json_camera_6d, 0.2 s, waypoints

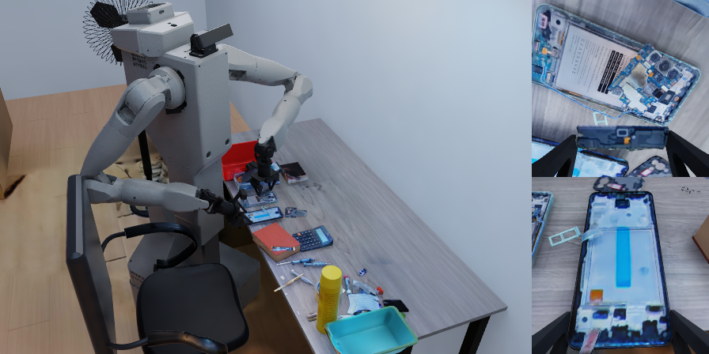R -79 169 2025, 75 36 55, 31 55 -78, 74. L -6 60 2108, 1 82 57, 77 -38 52, 68. Camera 1309, 0 -83 -56
{"right": {"position": [-0.079, 0.169, 2.025], "rotation": [0.586, -0.754, -0.296, 0.309, 0.546, -0.779], "gripper": 0.074}, "left": {"position": [-0.006, 0.060, 2.108], "rotation": [-0.642, -0.432, 0.633, 0.766, -0.376, 0.521], "gripper": 0.068}}

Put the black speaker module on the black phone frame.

{"right": {"position": [-0.079, 0.172, 2.024], "rotation": [0.587, -0.754, -0.295, 0.314, 0.547, -0.776], "gripper": 0.058}, "left": {"position": [-0.006, 0.060, 2.108], "rotation": [-0.634, -0.440, 0.636, 0.773, -0.366, 0.517], "gripper": 0.057}}
